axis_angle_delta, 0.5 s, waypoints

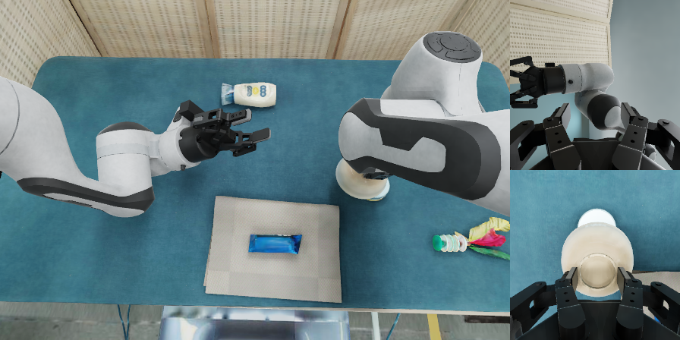R 473 -240 143, 0 0 -100, -100 0 0, 46. L 478 7 263, 0 -85 53, 1 53 85, 60. Camera 153 -6 775, 42 1 -91, 4 -100 0

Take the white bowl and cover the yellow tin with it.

right position: 0.2 -4.4 -3.4; rotation: 0.56 -0.40 0.72 0.2; gripper: 0.6
left position: 0.1 0.0 0.0; rotation: 0.00 -0.26 0.97 0.3
